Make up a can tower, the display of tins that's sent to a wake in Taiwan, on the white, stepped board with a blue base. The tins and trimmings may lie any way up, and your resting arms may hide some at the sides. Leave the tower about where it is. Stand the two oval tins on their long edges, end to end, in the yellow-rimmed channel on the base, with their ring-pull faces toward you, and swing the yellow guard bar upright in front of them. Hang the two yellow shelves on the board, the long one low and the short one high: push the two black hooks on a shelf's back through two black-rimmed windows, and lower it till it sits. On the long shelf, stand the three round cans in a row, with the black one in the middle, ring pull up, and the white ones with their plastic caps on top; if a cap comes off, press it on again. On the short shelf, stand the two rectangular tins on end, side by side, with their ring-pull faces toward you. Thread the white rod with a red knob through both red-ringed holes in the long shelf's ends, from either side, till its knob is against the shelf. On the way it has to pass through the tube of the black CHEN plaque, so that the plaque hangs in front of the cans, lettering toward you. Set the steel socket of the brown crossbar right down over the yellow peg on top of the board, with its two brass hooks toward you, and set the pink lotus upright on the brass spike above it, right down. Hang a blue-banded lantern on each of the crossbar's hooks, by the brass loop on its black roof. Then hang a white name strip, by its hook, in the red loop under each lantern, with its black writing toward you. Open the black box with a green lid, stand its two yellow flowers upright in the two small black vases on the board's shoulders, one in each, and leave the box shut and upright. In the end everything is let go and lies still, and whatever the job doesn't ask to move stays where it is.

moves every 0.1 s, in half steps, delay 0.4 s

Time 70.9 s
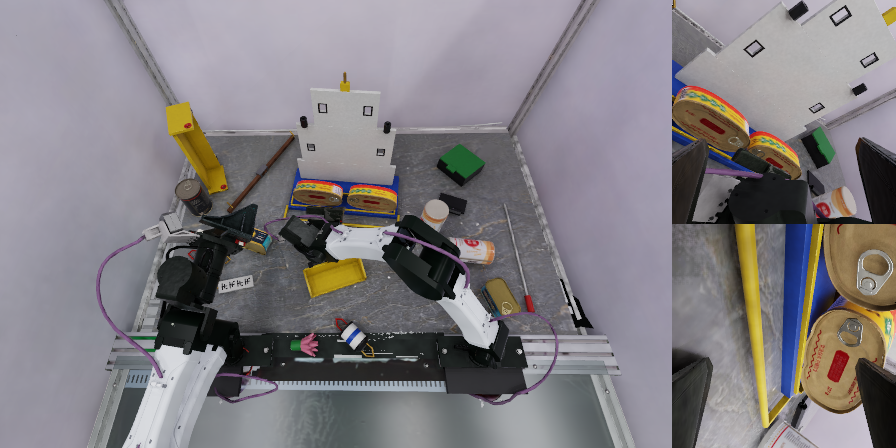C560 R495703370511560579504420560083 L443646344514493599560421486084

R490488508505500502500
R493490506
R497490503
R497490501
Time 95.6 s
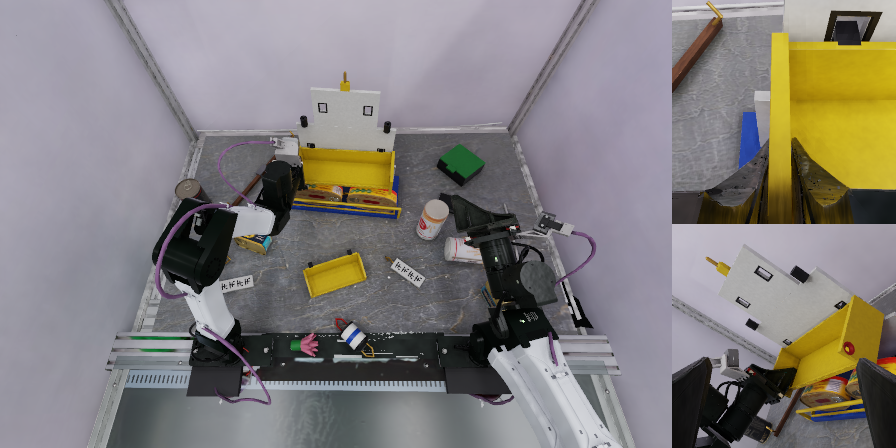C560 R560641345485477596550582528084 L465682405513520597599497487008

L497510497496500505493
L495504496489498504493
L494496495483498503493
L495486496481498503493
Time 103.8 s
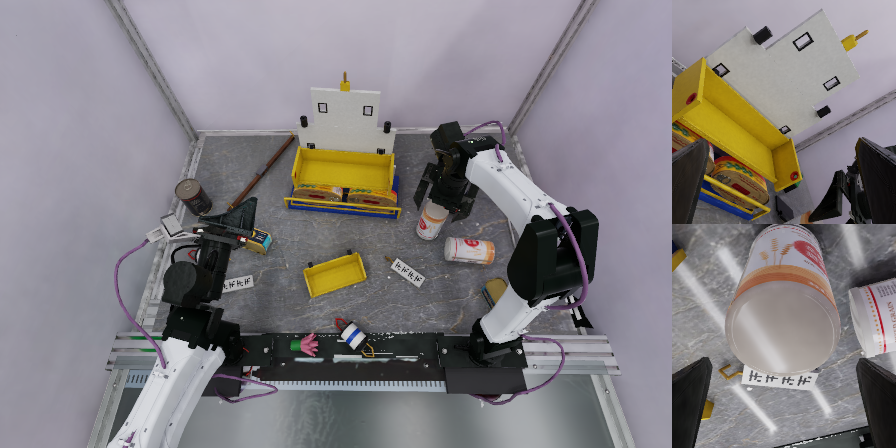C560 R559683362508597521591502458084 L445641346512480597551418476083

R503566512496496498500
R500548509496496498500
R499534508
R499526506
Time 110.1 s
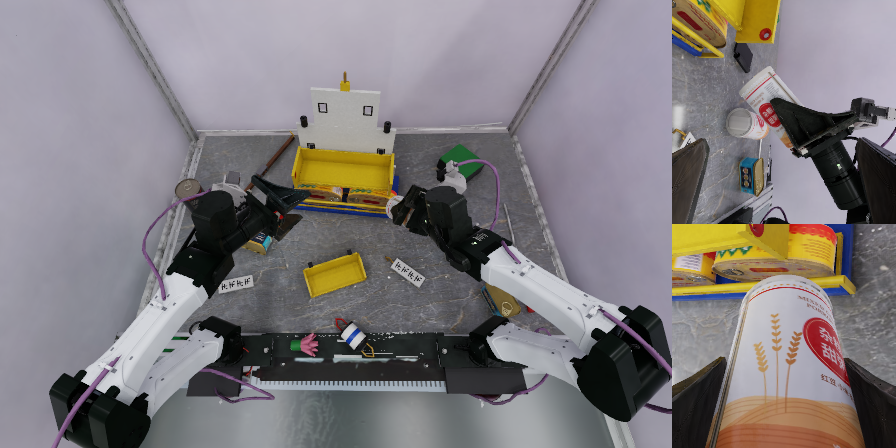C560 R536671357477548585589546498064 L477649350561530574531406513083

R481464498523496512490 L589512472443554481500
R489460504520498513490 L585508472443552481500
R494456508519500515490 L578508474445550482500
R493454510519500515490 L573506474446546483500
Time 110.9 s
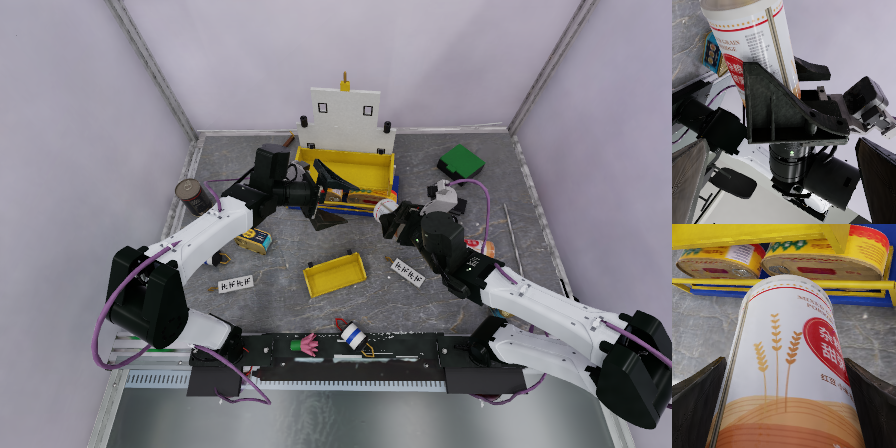C560 R529670353469534589588546513064 L504655352588543520530417547083

R491468509512502512490 L515504487486514496500
R492476507509500509490 L506500483490510498500
R494484504506500507490 L501496478492508499500
R495492502 L499494478493508497500
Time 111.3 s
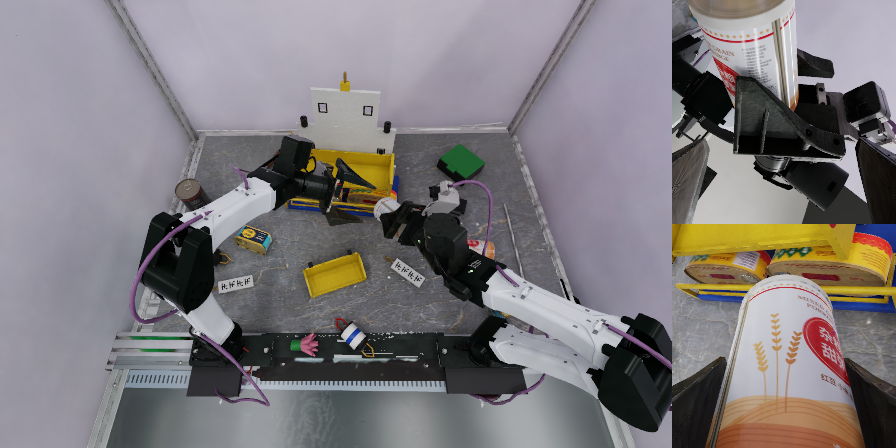C560 R529668353469530590587548514064 L513657353591541501533423555083

L499494478493508497500
R499504497 L499494478493508497500
R499506497 L500496480494506499500
R501508498 L500498485496504500500
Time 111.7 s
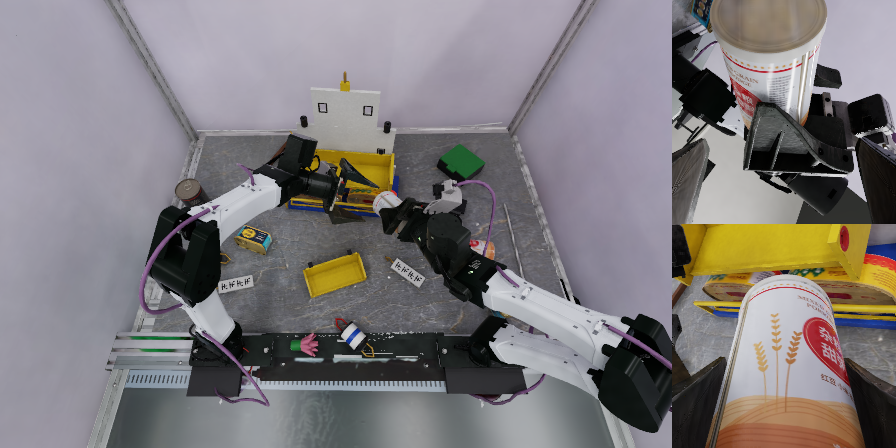C560 R528664354468524592585551516064 L514658354592540499534424556083

R501506498 L500498491
R501506498 L498498495
R500504500
hold
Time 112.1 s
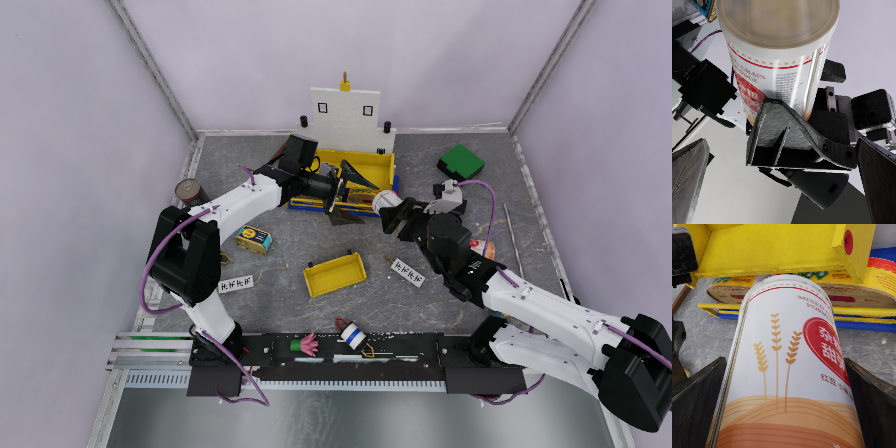C560 R528664354468523592584551517064 L514658352592539496535426557083

hold
hold
hold
hold
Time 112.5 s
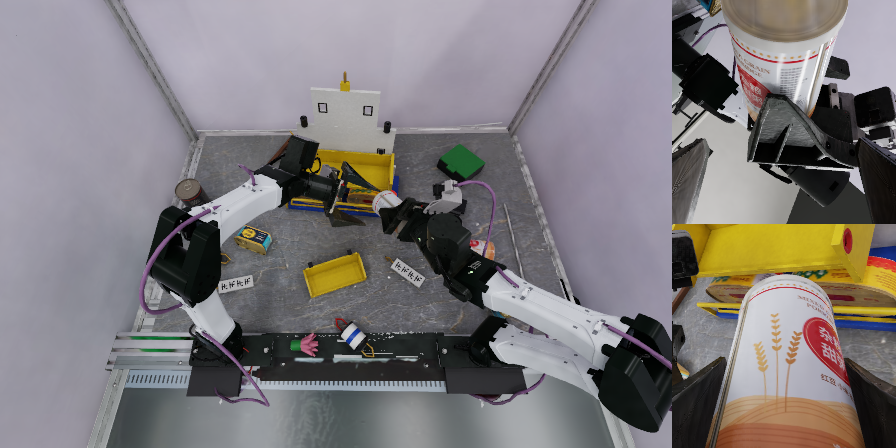C560 R528664354468523592584551516064 L514658351592539494535426558083

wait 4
L499504502
L499504502
hold
hold
hold
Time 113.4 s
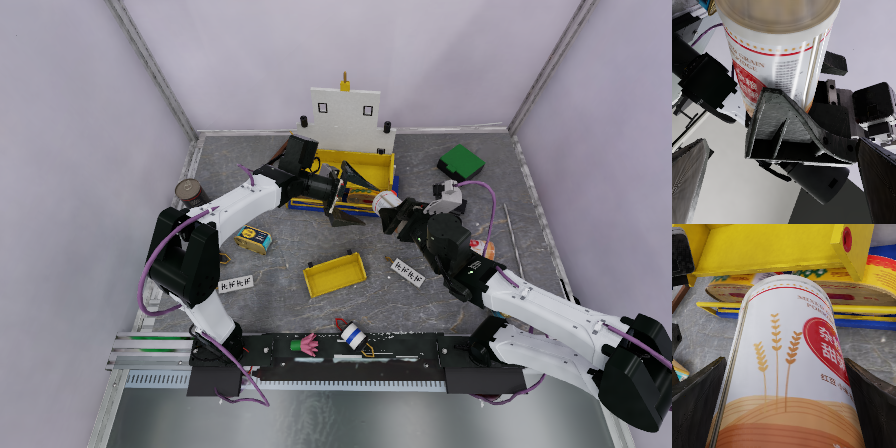C560 R528664354468524592584551516064 L514657351592539494535426557083

L519508497500500504500
L538512493499500508500
L563514497503498503500
L579516505507496499500
L582520517506494496500
L580530523502492496500
L567534512494496499500
L555532499490500502500
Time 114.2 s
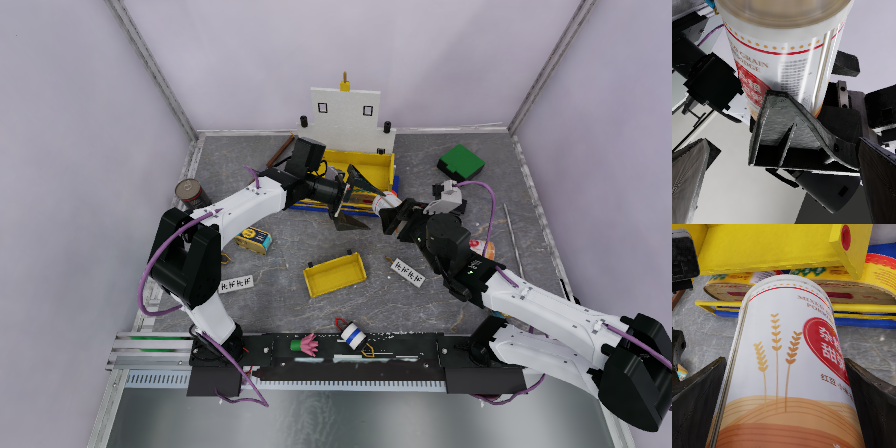C560 R528665354468524592585551516064 L519658348591541493538425555083

L539518502491500500500
L526508510
L519500517
L516498518
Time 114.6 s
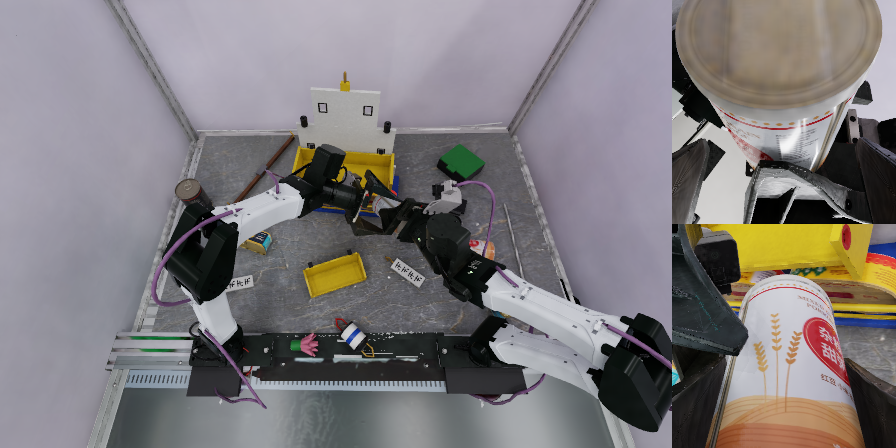C560 R528665354468524592584551516064 L528663346591540492538425554083

L516500518
L513502515
L508502510
L505502504
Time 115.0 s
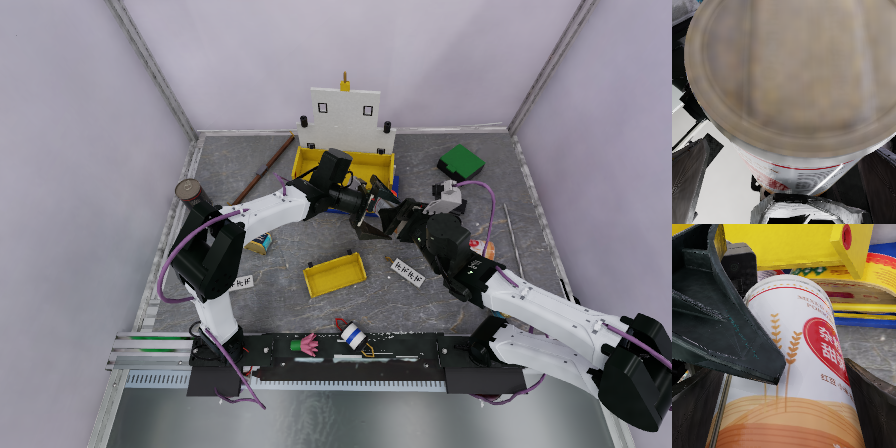C560 R528665354468524592584551516064 L530664345591540490539426556083

hold
hold
hold
hold
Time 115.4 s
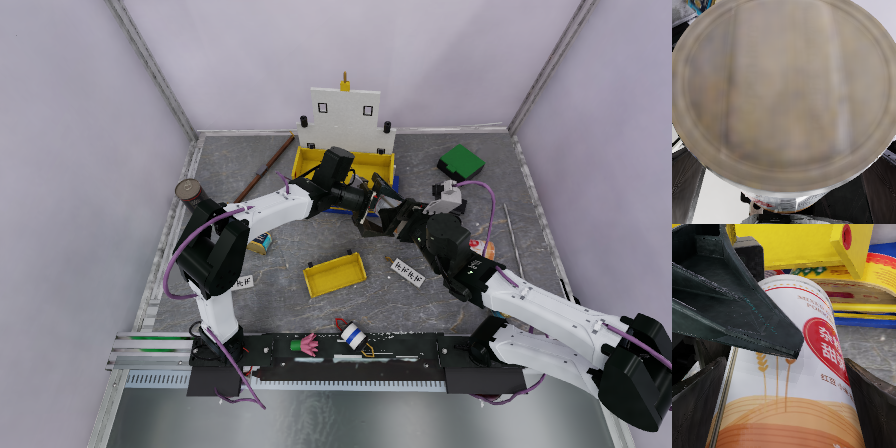C560 R528665354468524592584551516064 L532664347591540491538427557083

L499502497501500503460
L498502499501500503460
L498502499499500502460
L498500499499500502460
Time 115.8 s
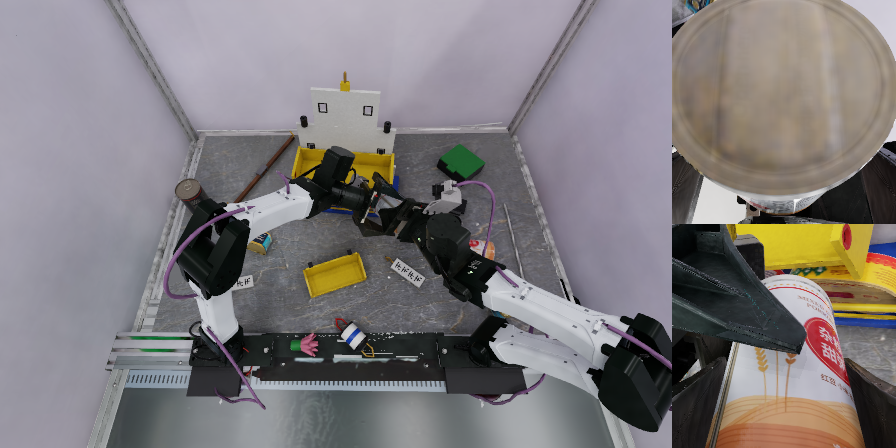C560 R528665354468524592584551516064 L532664347591540491537427557083

L498500499499500502460
L498500499499500502460
hold
hold
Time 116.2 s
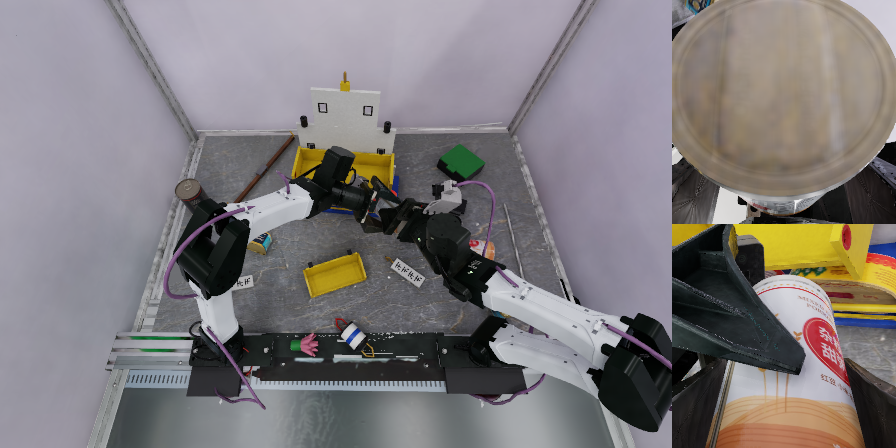C560 R528665354468524592584551516064 L532664347591540491537427557064

hold
hold
R500498500501500498520
R500498500501500498520
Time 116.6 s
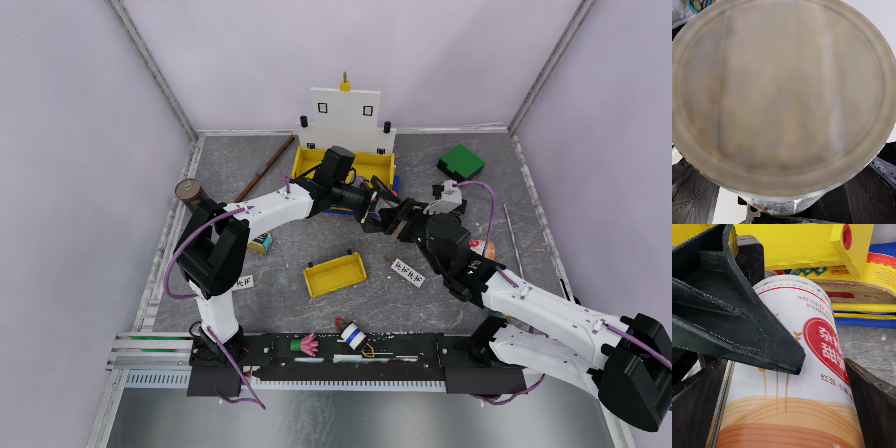C560 R528664354468524592584552516064 L532664347591540491538427557064

R500498500501500498519
R504516495496500494500 L502490496502504495490
R504520495494500493500 L503484497506504492490
R504520495494500493500 L503484497506504492490
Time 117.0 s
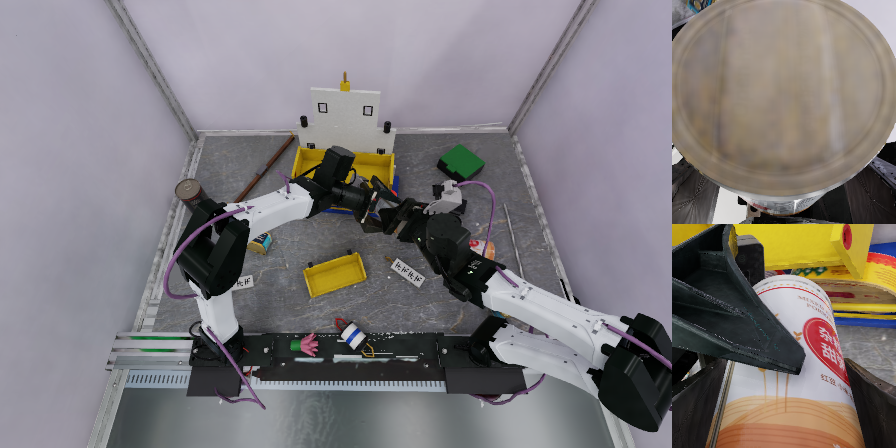C560 R528663354468523592584552516073 L532665347591542492539428558064

R504520495494500493500 L503484497506504492490
R504518495494500493500 L503484497506504492490
R504518495496500494500 L503484497505504494490
R504518495495500496500 L502486496503504493490
R504516495495500496500 L500490496502504495490
R503514497 L501490494
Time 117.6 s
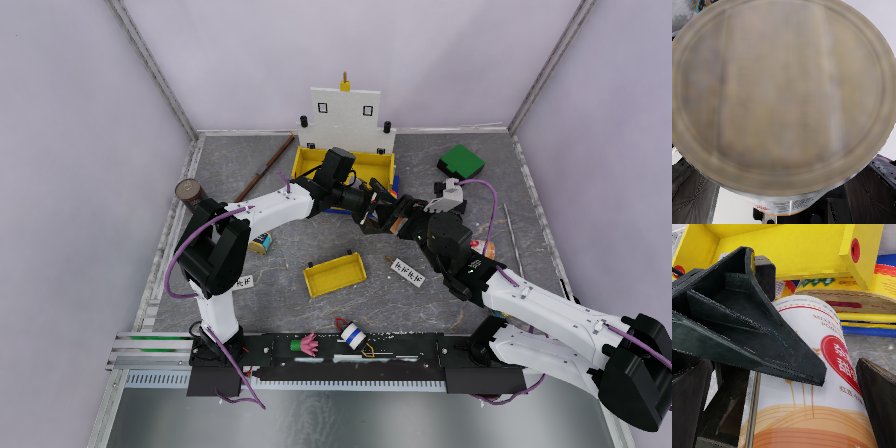C560 R527662355468521592583553517083 L532666347590543492539429559064

R503512497 L500494496
R501508498 L498498495
R501504498 L497498497
L499500497
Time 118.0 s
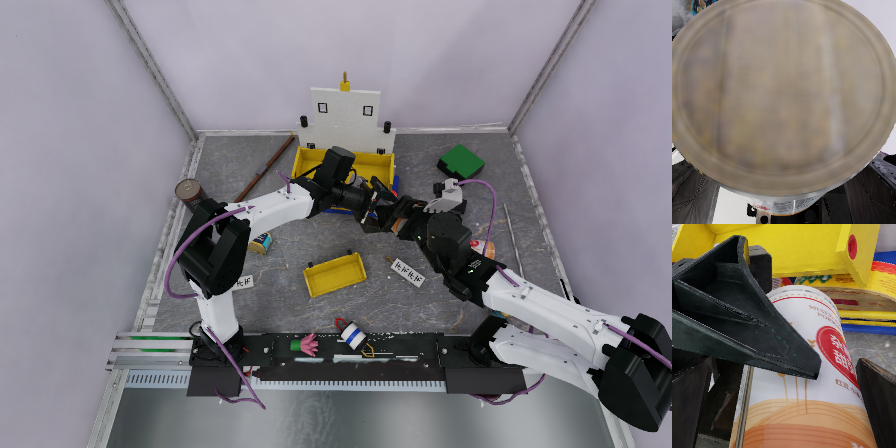C560 R528663354468523592584552517083 L532665348591541492538427557064

hold
hold
R512500488495498496500
R524494476491496491500
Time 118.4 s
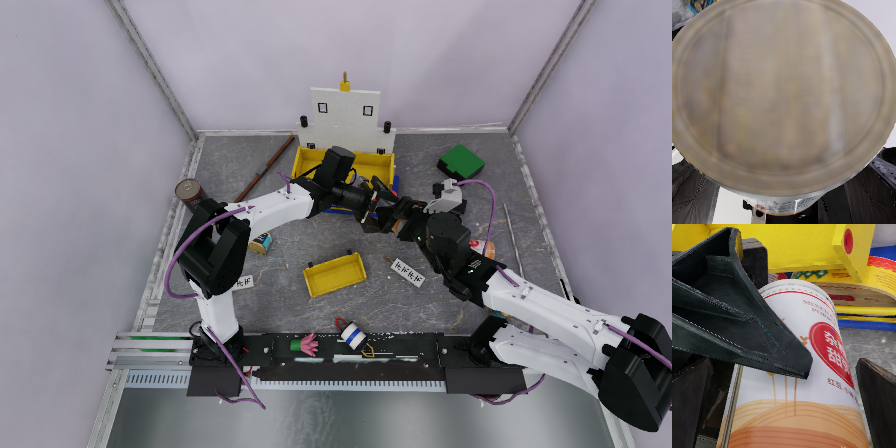C560 R528664354468524592584551516083 L532665347591540491538427556064

R538480464490494489500
R545464459490494489500
R552432458495496496500 L498502499
R555410457499498502500 L498504499501500503490
R552400467515502531500 L487504509516500509490
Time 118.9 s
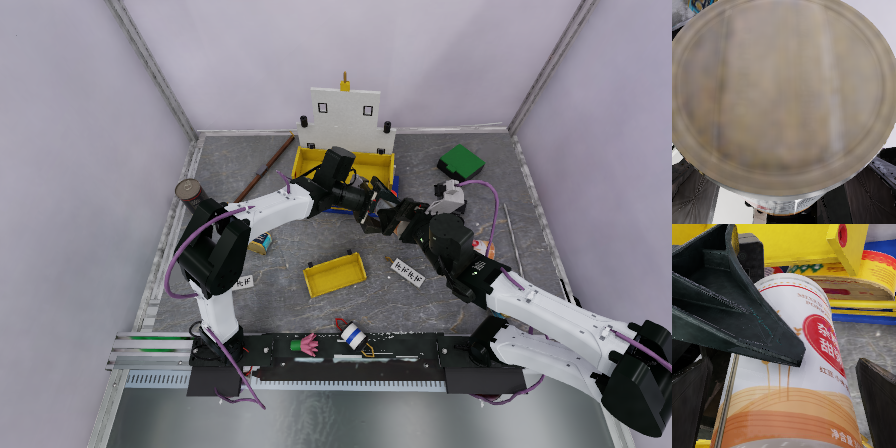C560 R530663352468526591585550516083 L532665347591540491538427557064

R548400476528508559500 L478502519528500515490
R550430485535508568500 L466498526543498522490
R550456492535506568500 L460486539553496524490
R551470503534506561500 L451468550566496523490
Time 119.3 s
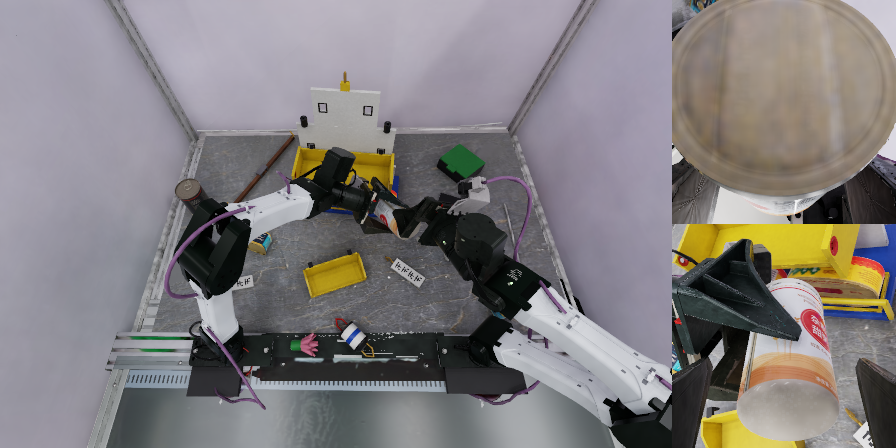C560 R537651346466523591584551518083 L532665347591541491539427556064

R550474507532504556500 L442454560575496523490
R542474504531502549500 L435446572581494525490
R537476501527502543500 L430448578582492528490
R528482502520502529500 L431450585582490528490
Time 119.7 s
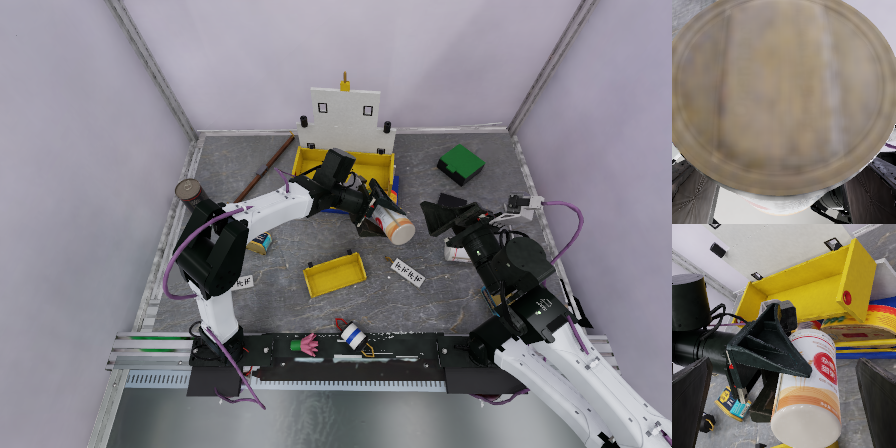C560 R548641343472498596568570522083 L529669347587550493547423544064

R527492503513506519500 L431452590581490530490
R516494503508504510500 L435450600584488529490
R506496501506500507500 L442442610588488529490
R499496502505498504500 L449438618591486528490
